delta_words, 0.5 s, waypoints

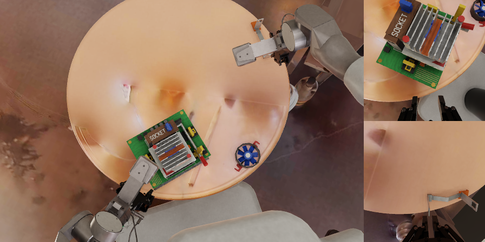R 250 1209 477, -7 98 19, -27 -20 94, 8. L -99 1188 105, 28 86 42, 83 0 -56, 35. Camera 1304, 0 97 23, 100 0 0

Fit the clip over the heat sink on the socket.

R right 2 down 5 away 3 tipright 1 close 1 L left 1 down 6 near 3 tipaway 0 close 1
